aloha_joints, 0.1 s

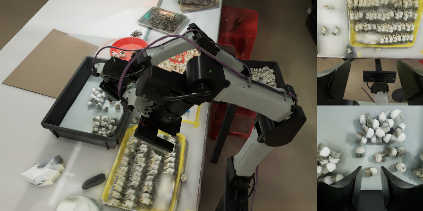R joints 29 139 122 -32 23 21, 552 -8 91, 72 -5 -70, -3 -100 3, 34. L joints 11 85 110 -88 5 9, 271 295 321, 47 1 -88, 1 -100 -1, 87. Camera 191 660 908, 14 -62 -77, -98 -21 -1
[0.192, 1.481, 1.920, -1.527, 0.079, 0.164, 1.00, 0.503, 2.423, 2.132, -0.560, 0.394, 0.371, 0.39]

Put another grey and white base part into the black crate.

[0.192, 1.481, 1.920, -1.527, 0.079, 0.164, 1.00, 0.550, 2.105, 1.884, -0.686, 0.380, 0.447, 0.38]
